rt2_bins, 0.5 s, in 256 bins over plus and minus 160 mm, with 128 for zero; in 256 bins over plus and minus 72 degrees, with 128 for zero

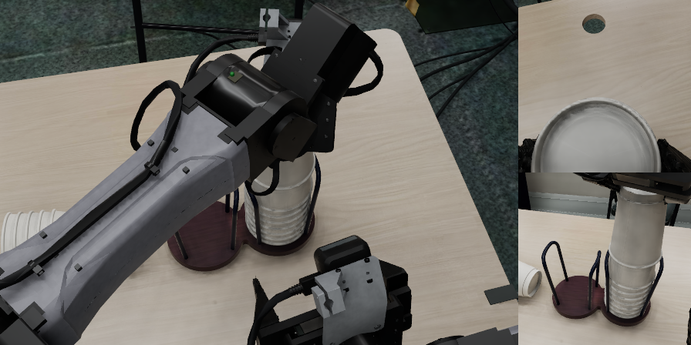R 156 -13 255, 95 16 -28, 17 -99 1, 94. L 356 -32 250, 67 -15 -73, -25 -97 -3, 62. Camera -94 82 819, 55 -11 -83, -19 -98 0

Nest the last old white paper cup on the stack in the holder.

0 128 128 128 128 128 128 0 121 125 120 130 132 125 93
